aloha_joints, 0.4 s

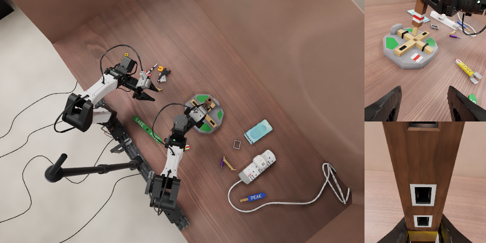R joints 44 99 51 30 34 11, 414 8 186, 96 13 -26, 13 -99 -3, 24. L joints 25 73 36 -40 68 60, 255 199 154, 48 -80 -37, -77 -58 26, 49. Camera 181 -132 1406, 8 12 -99, 81 -58 0
[0.431, 1.267, 0.627, -0.699, 1.189, 1.047, 0.51, 0.762, 1.726, 0.896, 0.518, 0.589, 0.187, 0.25]

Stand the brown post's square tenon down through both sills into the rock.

[0.431, 1.267, 0.627, -0.699, 1.189, 1.047, 0.51, 0.766, 1.726, 0.882, 0.521, 0.610, 0.183, 0.13]
